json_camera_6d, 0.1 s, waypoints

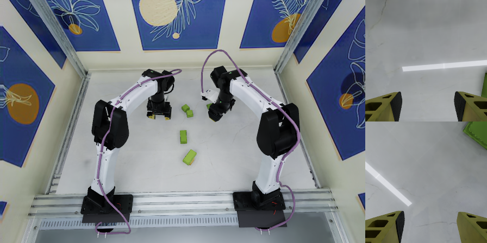R 165 -33 878, -3 46 89, 66 -66 36, 51. L -106 -17 905, -2 57 82, 100 8 -3, 50. Camera 851, -1 -51 -86
{"right": {"position": [0.165, -0.033, 0.878], "rotation": [-0.749, -0.600, 0.282, 0.662, -0.657, 0.361], "gripper": 0.051}, "left": {"position": [-0.106, -0.017, 0.905], "rotation": [0.085, -0.820, 0.565, 0.996, 0.080, -0.035], "gripper": 0.050}}

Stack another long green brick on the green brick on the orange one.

{"right": {"position": [0.182, -0.055, 0.881], "rotation": [-0.760, -0.586, 0.283, 0.649, -0.659, 0.379], "gripper": 0.051}, "left": {"position": [-0.072, -0.015, 0.883], "rotation": [0.022, -0.871, 0.490, 0.999, 0.000, -0.044], "gripper": 0.050}}
